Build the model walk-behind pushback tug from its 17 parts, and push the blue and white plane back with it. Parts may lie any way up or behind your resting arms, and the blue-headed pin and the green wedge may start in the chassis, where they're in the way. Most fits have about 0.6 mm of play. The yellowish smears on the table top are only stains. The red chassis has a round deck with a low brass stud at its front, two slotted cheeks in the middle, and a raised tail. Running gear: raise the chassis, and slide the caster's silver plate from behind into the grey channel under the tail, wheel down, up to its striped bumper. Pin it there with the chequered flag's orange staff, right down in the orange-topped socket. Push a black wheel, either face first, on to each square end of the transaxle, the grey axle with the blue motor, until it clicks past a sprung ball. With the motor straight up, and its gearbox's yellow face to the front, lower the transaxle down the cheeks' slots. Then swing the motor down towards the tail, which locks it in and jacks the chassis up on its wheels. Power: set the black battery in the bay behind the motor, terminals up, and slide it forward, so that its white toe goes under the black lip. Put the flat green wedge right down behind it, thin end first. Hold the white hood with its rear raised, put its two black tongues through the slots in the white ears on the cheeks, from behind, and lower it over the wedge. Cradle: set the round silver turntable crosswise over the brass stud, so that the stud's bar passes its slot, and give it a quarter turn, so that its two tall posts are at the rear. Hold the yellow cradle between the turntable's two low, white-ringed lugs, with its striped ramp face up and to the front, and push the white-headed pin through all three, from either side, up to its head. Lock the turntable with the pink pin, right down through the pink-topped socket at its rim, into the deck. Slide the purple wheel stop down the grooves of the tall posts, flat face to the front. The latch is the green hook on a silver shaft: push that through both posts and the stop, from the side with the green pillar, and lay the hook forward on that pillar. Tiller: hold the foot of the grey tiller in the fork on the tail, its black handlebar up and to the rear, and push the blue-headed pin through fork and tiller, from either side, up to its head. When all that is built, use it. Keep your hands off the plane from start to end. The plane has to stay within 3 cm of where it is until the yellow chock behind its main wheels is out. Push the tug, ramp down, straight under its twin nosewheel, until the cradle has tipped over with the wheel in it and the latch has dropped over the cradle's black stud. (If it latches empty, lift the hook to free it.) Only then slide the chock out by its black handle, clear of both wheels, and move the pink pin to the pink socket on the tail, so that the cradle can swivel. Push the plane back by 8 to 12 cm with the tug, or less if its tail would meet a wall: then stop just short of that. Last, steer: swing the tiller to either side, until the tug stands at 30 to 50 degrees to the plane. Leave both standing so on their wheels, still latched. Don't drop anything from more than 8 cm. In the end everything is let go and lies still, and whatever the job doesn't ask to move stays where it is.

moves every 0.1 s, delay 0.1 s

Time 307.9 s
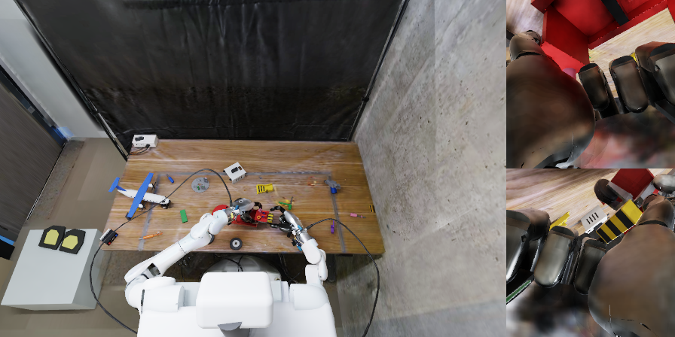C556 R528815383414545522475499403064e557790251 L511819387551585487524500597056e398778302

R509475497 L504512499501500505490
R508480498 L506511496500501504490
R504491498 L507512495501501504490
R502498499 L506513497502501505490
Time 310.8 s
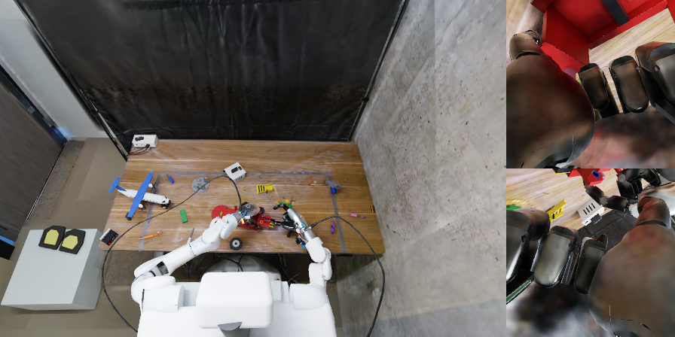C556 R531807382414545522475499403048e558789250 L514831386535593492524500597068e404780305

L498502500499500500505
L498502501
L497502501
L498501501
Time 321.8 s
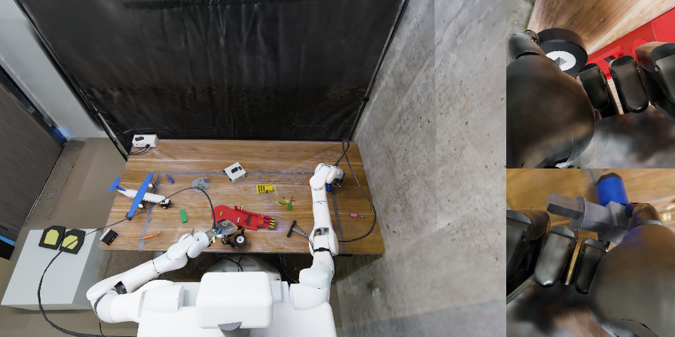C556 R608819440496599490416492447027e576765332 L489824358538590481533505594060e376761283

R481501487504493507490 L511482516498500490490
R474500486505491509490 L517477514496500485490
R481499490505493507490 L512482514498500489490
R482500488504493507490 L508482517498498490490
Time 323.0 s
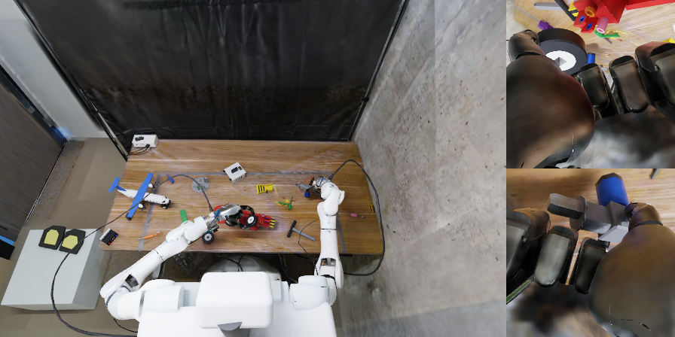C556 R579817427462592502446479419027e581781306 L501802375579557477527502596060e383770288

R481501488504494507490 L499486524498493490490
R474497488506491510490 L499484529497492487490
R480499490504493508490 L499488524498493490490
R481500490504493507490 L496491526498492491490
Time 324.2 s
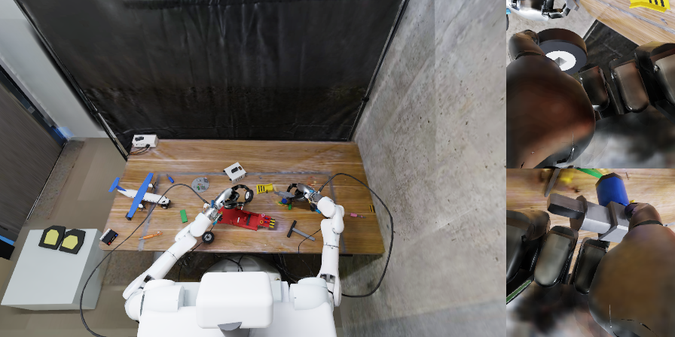C556 R549816414431573498484483403027e578787293 L498798403598521505494505600060e399782289

R481501492503494507490 L506509501
R479499492504493508490
R478499492504493508490 L500498501
R488500496502497505490
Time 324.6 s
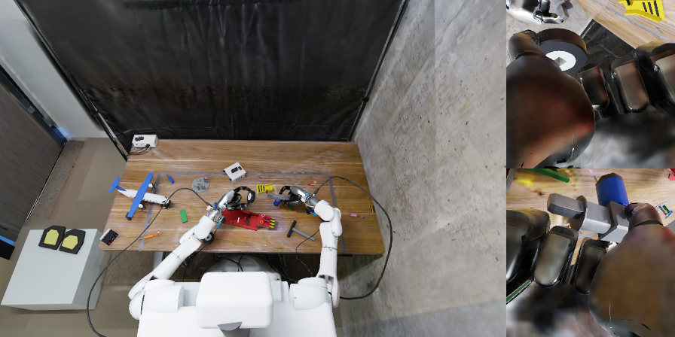C556 R540816410424565494496487401027e576787292 L500802403598520506492507599060e403784289

R490498498502497504490
R489497497503497504490
R489498497503497504490
R490498498502497504490
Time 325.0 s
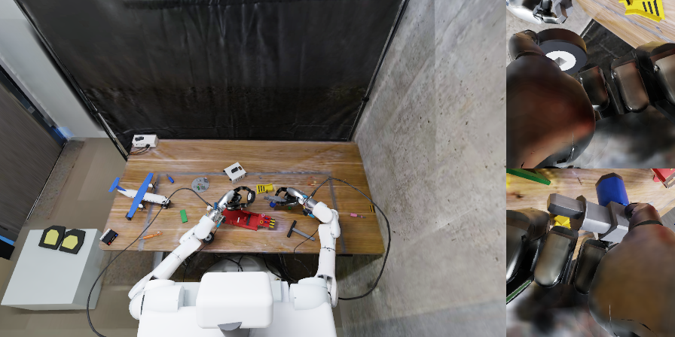C556 R536816409421561492502490401027e575788293 L500802403598520506492507599060e403784289

R492499498501497503490
R493498499502498503490
R493497499502498503490
R493498499502498503490
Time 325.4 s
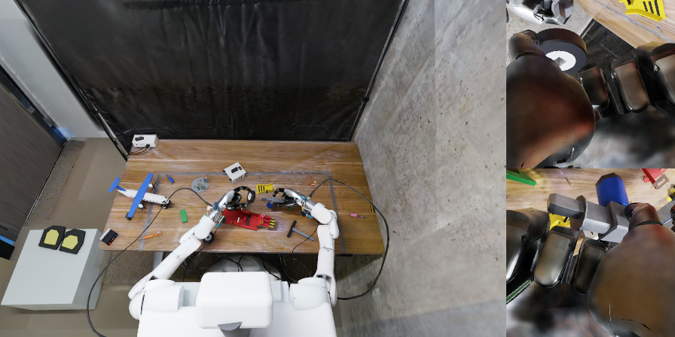C556 R533816407419557490506492401027e574788293 L500802403598520506492507599060e403784289

R494497499502498502490
R497498500
R499498501
R500497502
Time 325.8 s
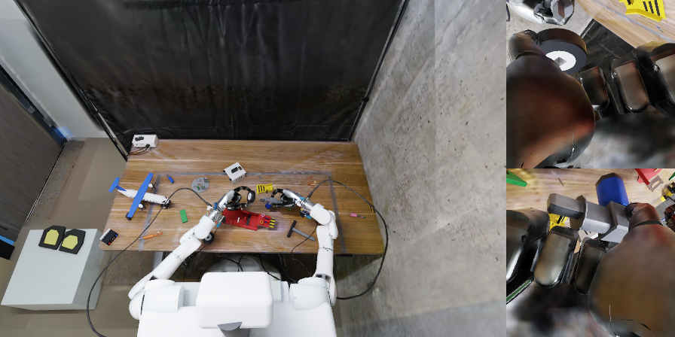C556 R531816406418556489508493401027e574788294 L500802403598520506492507599060e403784289

R500497502
R500497502
hold
hold
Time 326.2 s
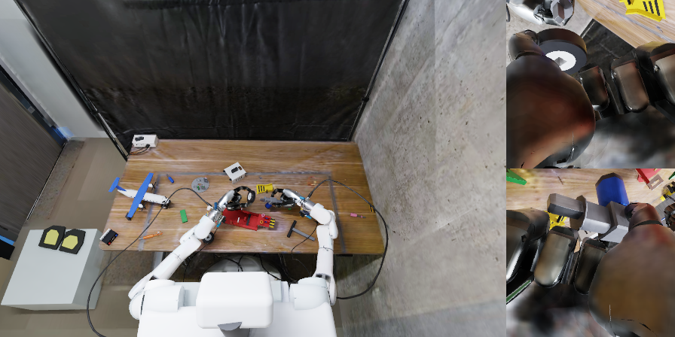C556 R531815407418556490508494401027e574788294 L500802403598520506492507599060e403784289

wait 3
L504504497494496500490
L508508495489493499490
L513509492490496499490
L513509494495498499490
L511508497497499500490
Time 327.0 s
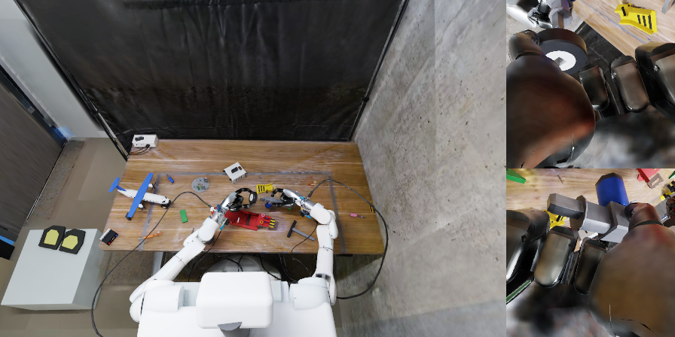C556 R531815407418556490508494401027e574788294 L503804403597520511486517598060e404785286

L508507497
L506506498
L507504499
L508506499
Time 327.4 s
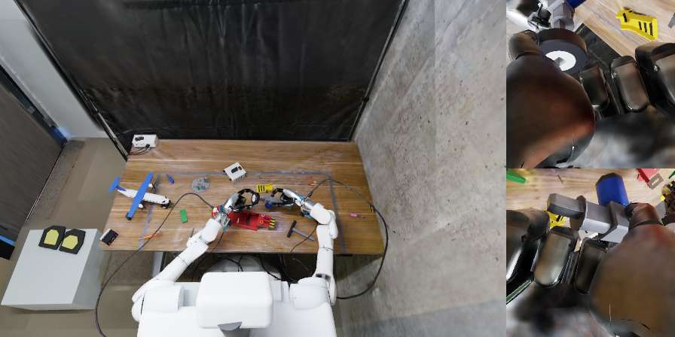C556 R531815407418556490508494401027e574788294 L506805402597520511485518597060e406786286

L507507499
L507507499
L504505499
L502503499
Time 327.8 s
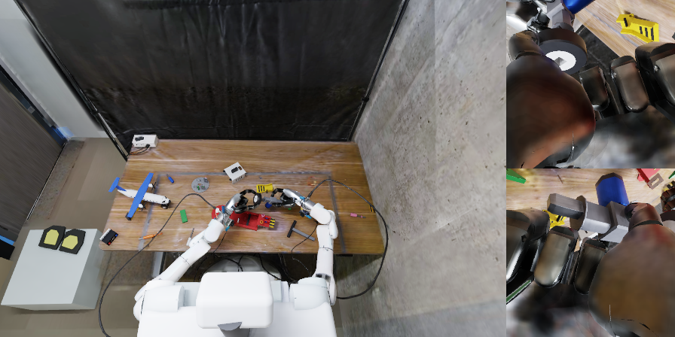C556 R531815407418556490508494401027e574788294 L509807402597520511485519597060e408787287

hold
hold
hold
hold
L502502500
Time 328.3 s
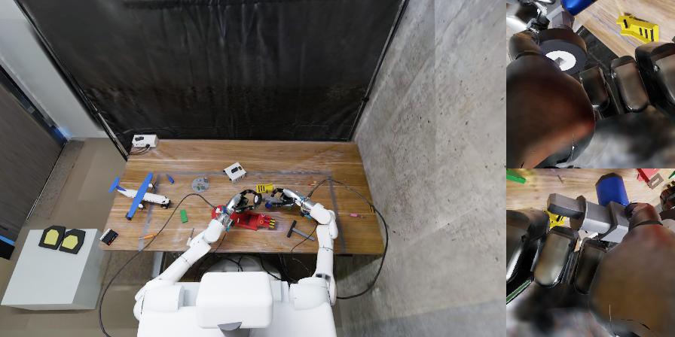C556 R531815407418556490508494401027e574788294 L509807402597520511485519597060e408787287

L503503500
L504502500
L504502500
L503502500
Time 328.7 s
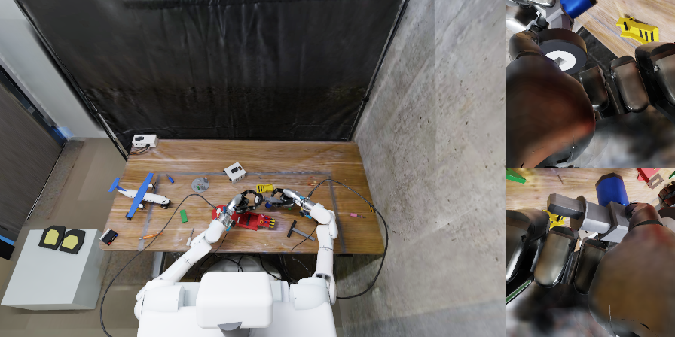C556 R531815407418556490508494401027e574788294 L510808402597520511485519597060e409787287

L504503499
L504503499
L505504498
L506505498
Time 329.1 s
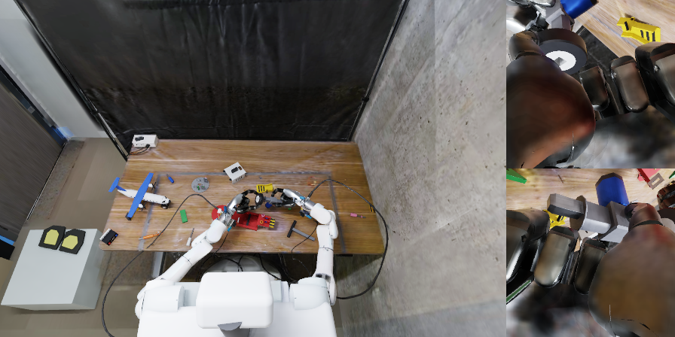C556 R531815407418556490508494401027e574788294 L511808403597520511485519597060e410788288

L508506498
L507505497
L507505498
L508505498
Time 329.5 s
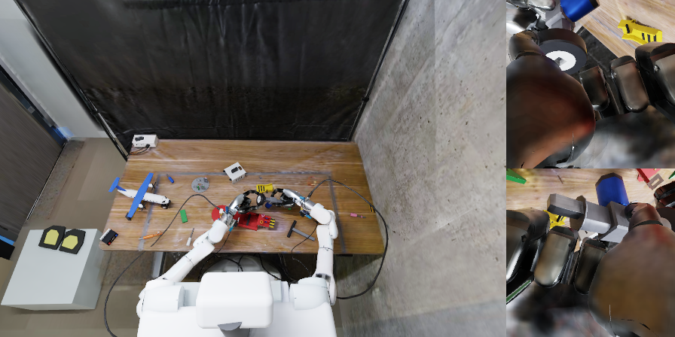C556 R531815407418556490508494401027e574788294 L513809403597520512485519597060e411788288

L507505498
L506505498
L507505498
L506504498
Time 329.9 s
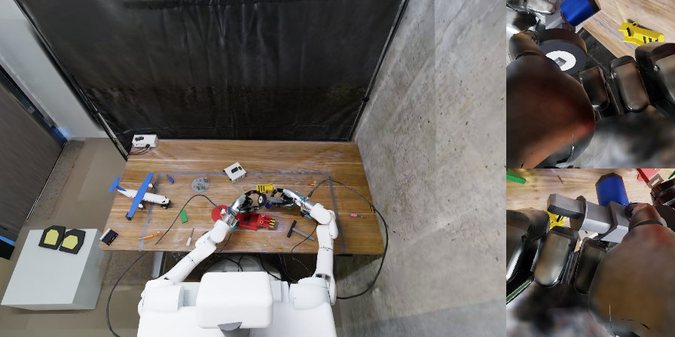C556 R531815407418556490508494401027e574788294 L515810403597520512485519597060e413788289

L504503498
L502503498
L501502498
L501502498
L501502498
L501502498
L501502498
L501502498
L500500500
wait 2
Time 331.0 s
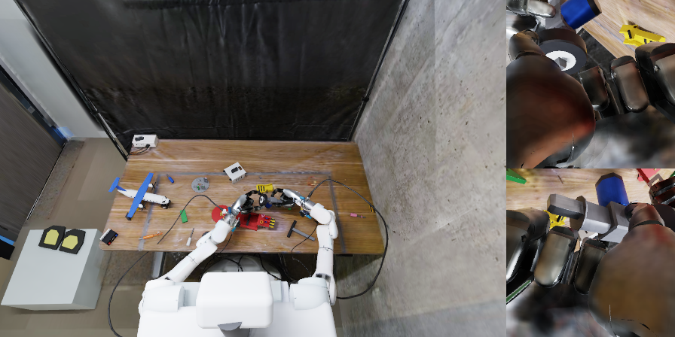C556 R531815407418556490508494401027e574788294 L516811403597520511485519597060e414789289

hold
hold
L500500500500500500532
L500500500500500500532
L500500500500500500525
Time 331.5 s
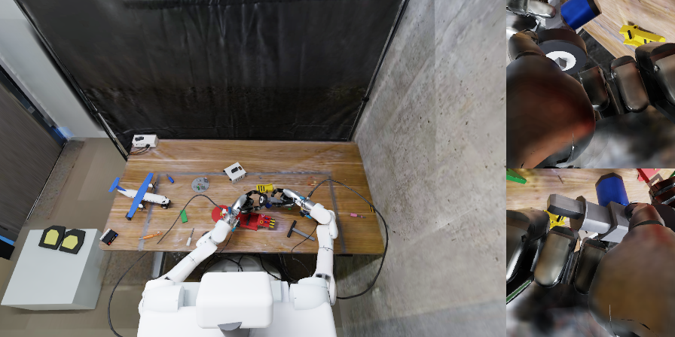C556 R531815407418556490508494401027e574788294 L516811403597520511485519597072e414789289

L498499502
L498499503
L498499502
L498499502
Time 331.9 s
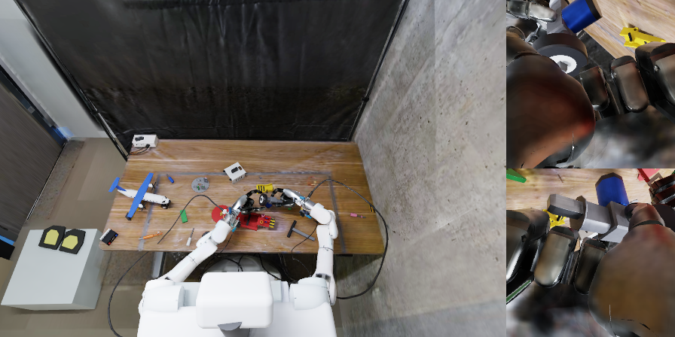C556 R531815407418556490508494401027e574788294 L516811403597520511485519597086e414789289

L499499501
hold
L498496500
L497494500
L494489500
